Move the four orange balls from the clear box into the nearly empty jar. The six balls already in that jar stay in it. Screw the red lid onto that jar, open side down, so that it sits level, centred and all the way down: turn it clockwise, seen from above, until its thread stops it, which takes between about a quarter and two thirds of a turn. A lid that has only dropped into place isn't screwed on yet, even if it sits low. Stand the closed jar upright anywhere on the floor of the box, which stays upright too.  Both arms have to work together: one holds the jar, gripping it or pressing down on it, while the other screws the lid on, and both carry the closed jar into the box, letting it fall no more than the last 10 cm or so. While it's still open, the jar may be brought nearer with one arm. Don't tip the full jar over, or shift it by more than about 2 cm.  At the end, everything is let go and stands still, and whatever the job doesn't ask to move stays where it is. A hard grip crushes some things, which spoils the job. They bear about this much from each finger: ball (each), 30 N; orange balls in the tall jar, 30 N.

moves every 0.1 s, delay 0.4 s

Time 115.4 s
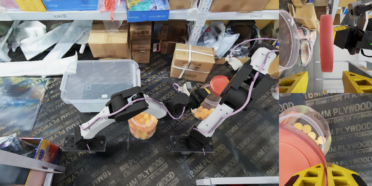C560 R619680370489598517588502548001 L584674349589498545497400501043

L514499507
L514500508
L513502507
L511503505
L508503503
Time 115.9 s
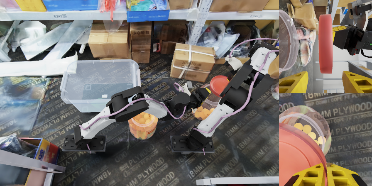C560 R619680370488598517588502548001 L586673350589497545496400501043

L507503503
L508502503
L509502504
L509502504
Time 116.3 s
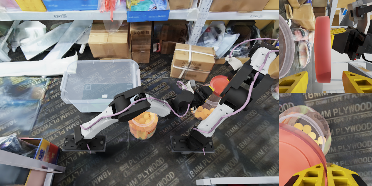C560 R619679370489598517588502548001 L590673352589497546496400501043

L506502502
L503503501
L502502500
L502502499
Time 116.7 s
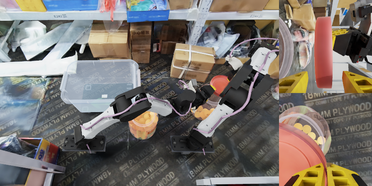C560 R619679370489598517588502548001 L592673353589497546497400501043

L502501499499501500494
L502501499499501500494
L502501499500501500488
L501501499500501500488
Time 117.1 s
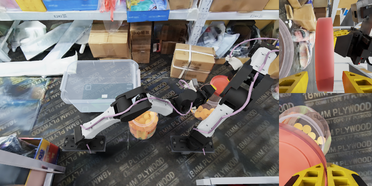C560 R619679370489598517588502548001 L592673353589498546497400501043

L501500499500501500488
L500500500500501500488
L500499500500501500488
L500500500500500500489
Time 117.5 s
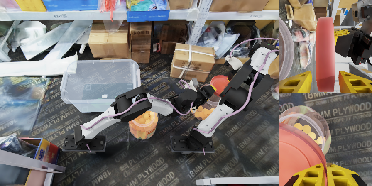C560 R619679370489598517588502548001 L593674353589498546498400501027

L500500500500500500494
L500500500500500500494
L500500500500500500494
L500500500500500500504
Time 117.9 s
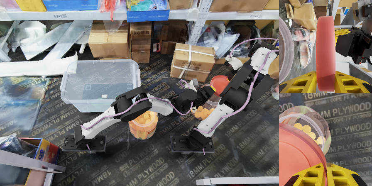C560 R619679370489598517588502547001 L593674353589498545498400501020

hold
hold
R499501500500500500521
R500501500500500500521
R500501500500500500515
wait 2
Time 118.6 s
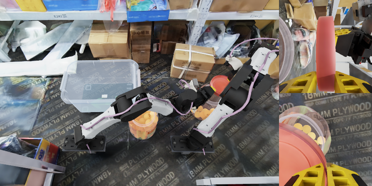C560 R619679370489598517588502547006 L593674353589498545498400501020

hold
R499491500
R499480500
R500469500500500500505
R500461500501500499505
R505474496501504501508
R508489492501508503505
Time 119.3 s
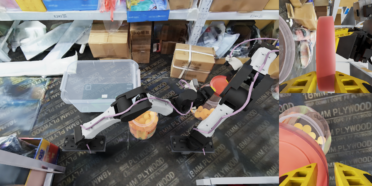C560 R619678369489598517588502547021 L593674353589499545498400501020

R517500489503514504511
R524502489506518504509
R527503491508520504513
R529503493510521503509
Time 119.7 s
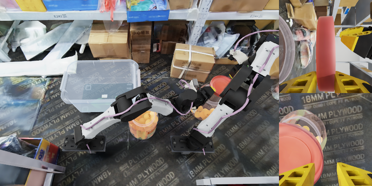C560 R621669370491598520589499545030 L593674353589499545498400501020

R530501496512521502513
R531501497512521501509
R528500499511518500510
R525499501510516500506
